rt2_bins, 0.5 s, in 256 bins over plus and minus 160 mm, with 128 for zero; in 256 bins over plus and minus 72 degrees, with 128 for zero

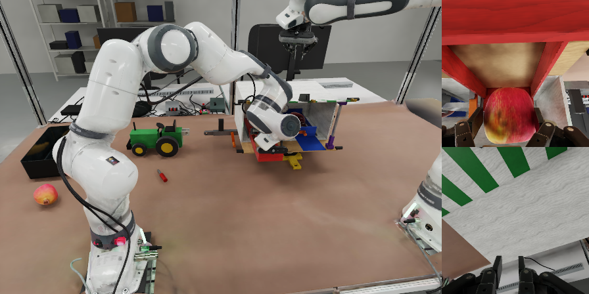R 505 -172 482, 43 -25 -87, 48 88 -1, 22. L 435 -35 171, 85 -3 -53, 4 100 2, 68. Camera -546 287 723, 84 -11 -53, -13 -99 1

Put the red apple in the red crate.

0 128 128 128 128 128 128 188 128 128 129 128 128 128 152
